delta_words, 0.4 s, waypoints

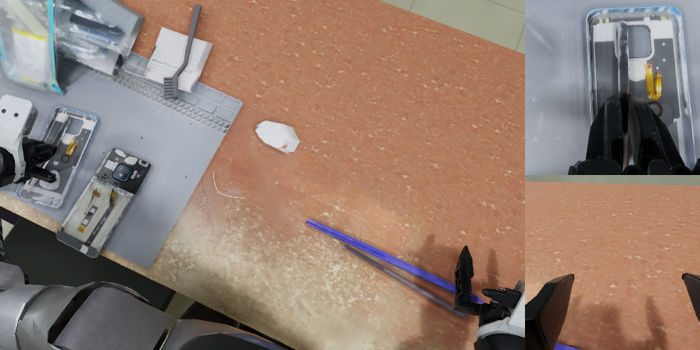R 316 642 89, 20 35 91, 97 4 -23, 81. L -344 712 278, 20 83 51, 94 -1 -34, 6. Camera 731, 0 95 31, 100 0 0

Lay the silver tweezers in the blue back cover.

L left 1 down 1 near 2 tipaway 0 close 6
